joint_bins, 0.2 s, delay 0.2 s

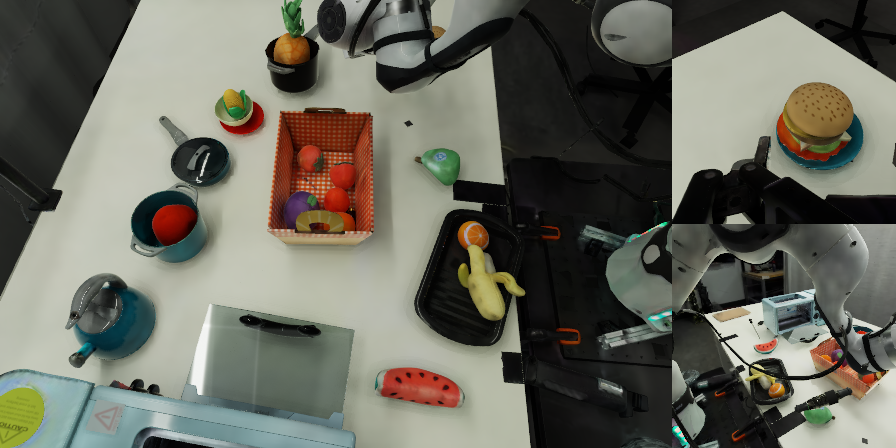R joints -18 43 -20 -97 -50 120 -49, 417 -514 90, -53 -64 -56, -76 65 -1, 89. Camera 551 312 748, 2 -46 -89, -100 -8 2

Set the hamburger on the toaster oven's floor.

128 128 128 128 128 128 128 255
